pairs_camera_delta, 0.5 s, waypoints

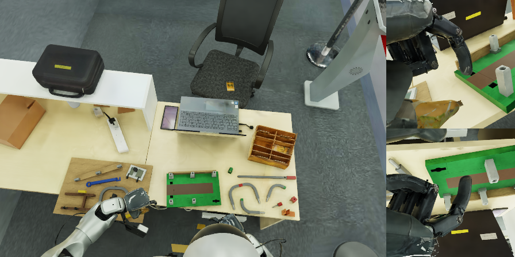R 89 434 1147, -64 11 76, -35 -92 -16, 43, tips 26 104 129, 18 152 137, 2 107 74, -19 110 78, -39 109 74. L -191 360 1184, 30 38 87, -74 68 -4, 34, tips 55 -110 116, 59 -151 129, 28 -105 68, 7 -114 72, -12 -119 68. Camera 1320, 1 -46 -89

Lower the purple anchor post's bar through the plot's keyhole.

R: grip=-3 thumb thumb_x=+0 thumb_y=+0 thumb_z=+0 index index_x=+0 index_y=+0 index_z=+0 | L: position x=-46 y=-14 z=+30 rotation rx=+15.9 ry=-9.4 rz=+27.0 grip=-3 index index_x=+0 index_y=+0 index_z=+0
